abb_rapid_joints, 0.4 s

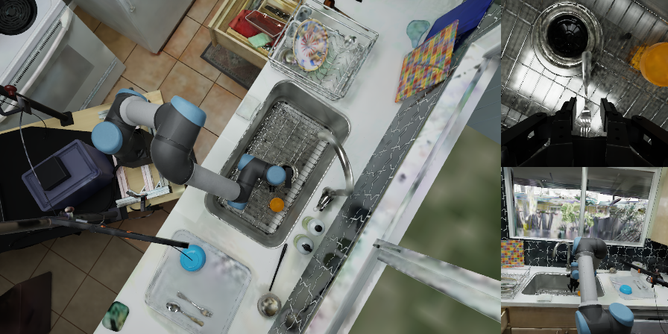R joints -219 -41 94 -142 -90 -21, 595 -311 146, 0 0 -100, -31 -95 0, 28. Camera 474 -352 1576, 3 9 -100, 96 -26 0
MoveAbsJ [-219.1,-41.4,93.9,-142.3,-90.0,-20.8], vmax, fine, tool0;
g_MoveTo 28.1;

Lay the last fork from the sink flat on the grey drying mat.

MoveAbsJ [-218.8,-39.8,93.6,-143.9,-90.0,-20.6], vmax, fine, tool0;
g_MoveTo 28.2;
